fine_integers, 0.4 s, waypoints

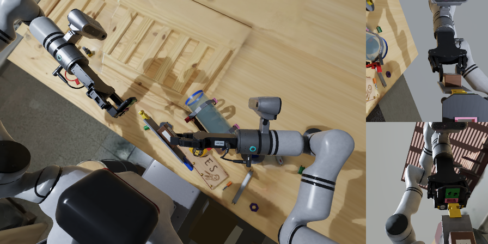R 239 -21 322, -50 87 -2, 32 16 -93, 30. L 222 144 341, -25 -94 -25, -32 -16 93, 53. Camera 228 -95 763, 11 19 -97, 54 -84 -10
23938,-2112,32241,-14415,-6855,1161,2953,22203,14397,34142,17566,-4817,49,5264

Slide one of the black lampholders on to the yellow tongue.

23962,-2126,32247,-14418,-6849,1155,0,23069,12984,34326,17600,-5024,69,1146
